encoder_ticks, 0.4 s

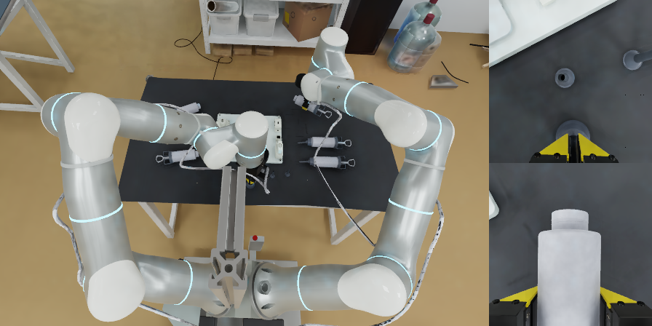R joints 23 -57 -22 77 -28 31 -33, 787 -265 60, 2 4 -100, 87 -49 0, 43. L joints -32 -55 16 109 40 44 -27, 395 -14 34, 0 0 -100, -49 -87 0, 6. Camera -95 20 1034, 49 0 -87, 4 -100 3
2307,1404,1799,2926,1727,2397,1668,43,1682,1424,2235,3285,2506,2554,1736,6

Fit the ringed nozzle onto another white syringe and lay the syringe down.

2301,1502,1853,3006,1758,2466,1597,28,1679,1430,2233,3286,2502,2547,1738,0
